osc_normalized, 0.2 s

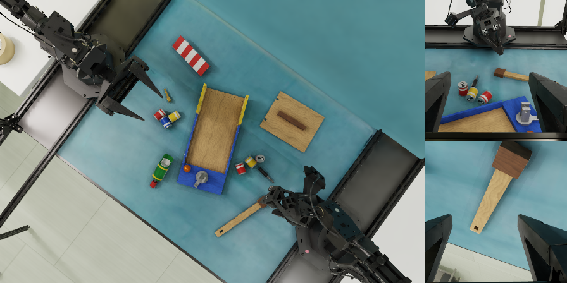R -31 -247 93, -35 35 -87, -4 -93 -36, 53. L -7 175 308, -2 -100 0, -100 2 1, 62. Camera -27 -23 1068, 5 3 -100, 59 -81 0

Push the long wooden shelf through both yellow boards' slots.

[-0.009, -0.009, -0.085, -0.252, 0.227, -0.171, -0.70, 0.000, 0.000, 0.000, 0.000, 0.000, 0.000, -1.00]
